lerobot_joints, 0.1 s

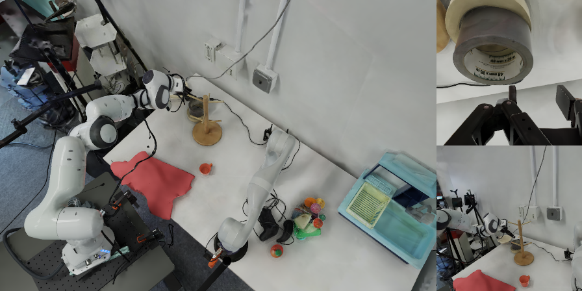R joints 50 70 -35 -68 9 159 47, 795 359 119, 60 -10 -79, 16 99 0, 49. Camera 256 -511 1484, 29 35 -89, 77 -64 1
{"j1.pos": 50.4, "j2.pos": 69.8, "j3.pos": -35.1, "j4.pos": -67.6, "j5.pos": 8.8, "j6.pos": 159.1, "j7.pos": 46.9, "grip.pos": 56}

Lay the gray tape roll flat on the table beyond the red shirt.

{"j1.pos": 49.6, "j2.pos": 72.2, "j3.pos": -34.8, "j4.pos": -66.3, "j5.pos": 8.9, "j6.pos": 160.4, "j7.pos": 47.4, "grip.pos": 55}
